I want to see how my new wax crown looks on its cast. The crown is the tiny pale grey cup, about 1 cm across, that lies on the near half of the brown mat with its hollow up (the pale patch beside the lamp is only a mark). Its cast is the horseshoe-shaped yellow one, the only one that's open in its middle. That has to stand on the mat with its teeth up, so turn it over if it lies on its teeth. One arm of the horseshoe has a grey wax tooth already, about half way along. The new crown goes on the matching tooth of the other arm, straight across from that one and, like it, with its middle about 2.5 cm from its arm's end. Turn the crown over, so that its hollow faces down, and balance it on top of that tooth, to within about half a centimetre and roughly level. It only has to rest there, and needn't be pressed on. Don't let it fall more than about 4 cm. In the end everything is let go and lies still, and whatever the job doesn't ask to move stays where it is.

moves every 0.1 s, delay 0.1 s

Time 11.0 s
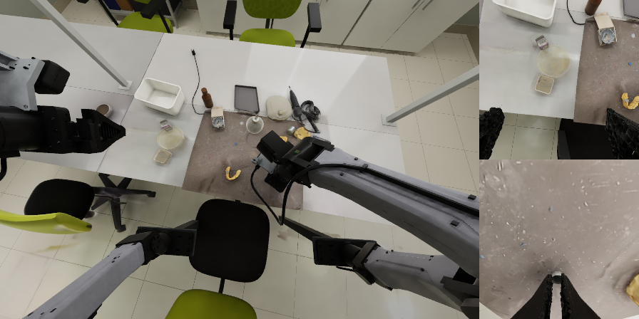C574 R534629266502600497562501579010 L429563283507587549599497490093

R490470509509494520500 L543506508518524486493
R489478509509492523500 L543506509519524486500
R486484510510491525500 L544505510519525485495
R480483514512490527500 L545504509520525485500
R476480517514490528500 L545502509521525485495
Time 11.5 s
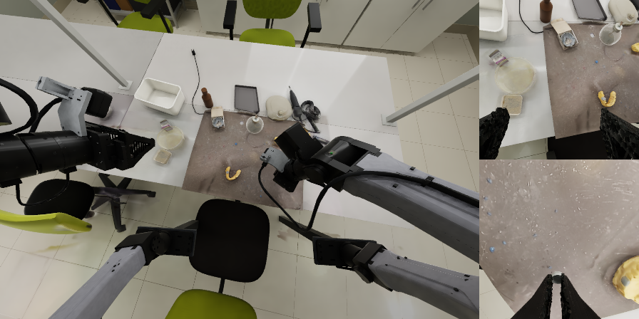C574 R534622267482598501557509582010 L442573283534577554592484465084

R475477518515490529500 L546501508521525485500
R475476519516490530500 L545500507521525485495
R475475519516490531500 L544499506521525484500
R475473519517490531500 L544499505521525484495
R474471519517489531500 L544498504522525484500
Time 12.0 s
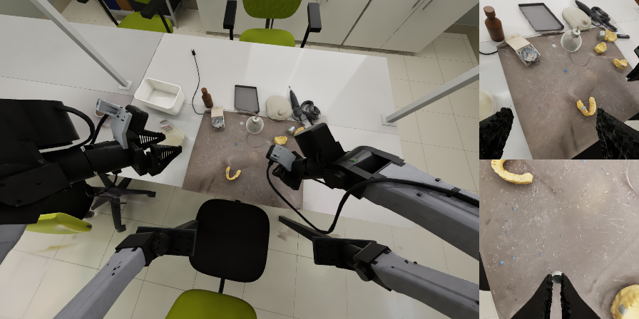C574 R531620270454589507547517586010 L457582284560561552577476440077

R474468518518489531500 L544498504522525484495
R474466518518489532500 L542500504521525484500
R475465517519489532500 L541502504520525484495
R476464517519489532500 L541503503520525484500
R477464517520489532500 L541502502520525483495
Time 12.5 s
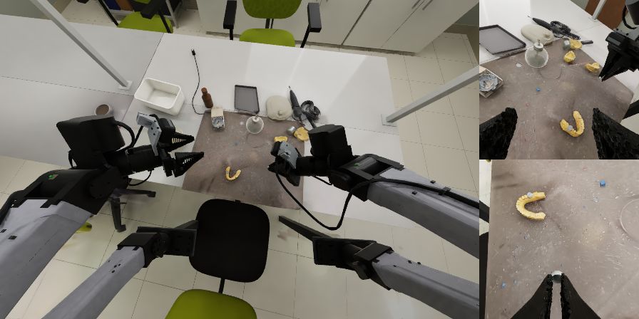C574 R526617274429570511535521591010 L472589285581542541553476419070

R478466516519489531500 L540501501520525483500
R480470514518489530500 L539500500520524483495
R481471512516489530500 L538499498520524482500
R482469511516490530500 L538500497520524482495
R483466511517490531500 L537500496519524482500
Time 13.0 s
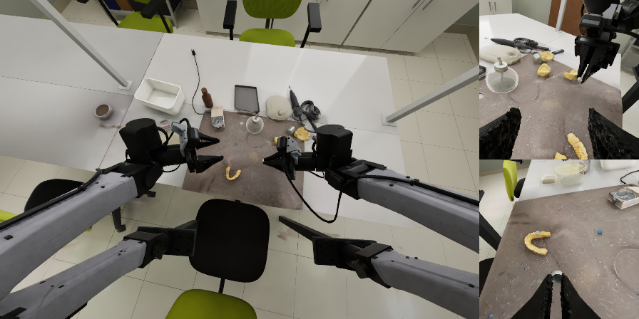C574 R520612279410542512521517596010 L487598286595521522526482405062

R485465509517490530500 L535498495519522483495
R487463508518490529500 L533495494518521484500
R492465504516492522500 L522488496516515488500
R494466500515494518500 L521482498514511491500
R496468499514495514500 L520482498511507493500
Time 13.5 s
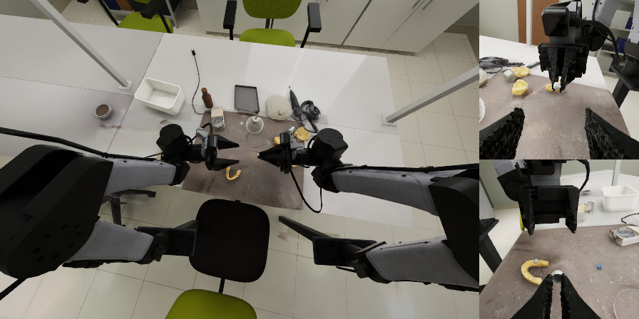C574 R515608284401515508510514599010 L500604285600504502502492400057

R497475499511496511500 L519489498507506495500
R498482499509497508500 L518496498503504497500
R499483500508498506500 L514496501
R499485501507499505500 L513496504
R499487501507499504500 L512498505
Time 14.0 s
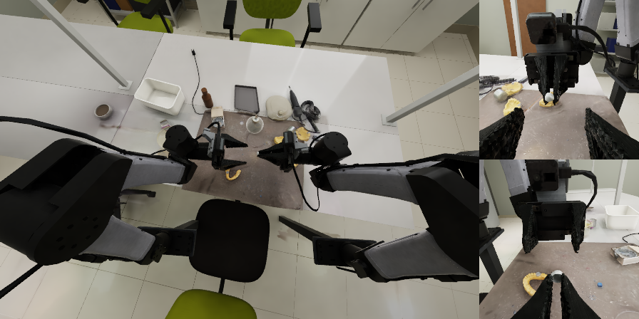C574 R514604283400506505506509599010 L506600283600500494494500400057

R499489502506500503500 L511500506
R499490502506500503500 L511501507
R499492502505500502500 L511500507
R500495502503500502500 L510500507
R500498501 L506500507
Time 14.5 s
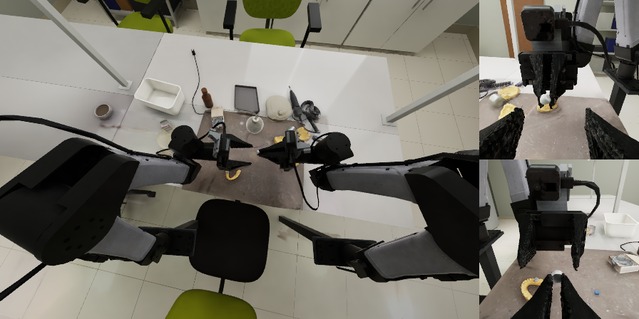C574 R514601283400503505505504600010 L510600282600499493493501400057

L504501507
L503501508
L503501507
L503500507
L503500507
